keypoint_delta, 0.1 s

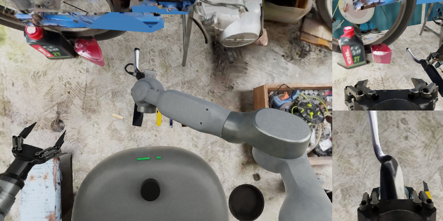R -44 866 140, -12 98 17, 99 13 -10, 53. L -328 654 -10, 23 59 77, 96 -2 -28, 97. Camera 894, 7 99 7, 100 -7 0

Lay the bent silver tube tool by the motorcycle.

R499499500485498502515502499
